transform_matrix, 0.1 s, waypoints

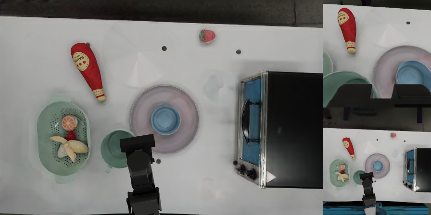R 409 82 163, 66 18 -73, 17 -98 -8, 4. Camera 516 27 1046, 2 -2 -100, 2 -100 2
matrix: 0.730 0.172 0.661 0.409 0.071 -0.982 0.177 0.082 0.679 -0.083 -0.729 0.163; gripper: 0.004

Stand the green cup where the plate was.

matrix: 0.762 0.030 0.647 0.440 -0.045 -0.994 0.099 0.073 0.646 -0.105 -0.756 0.143; gripper: 0.000
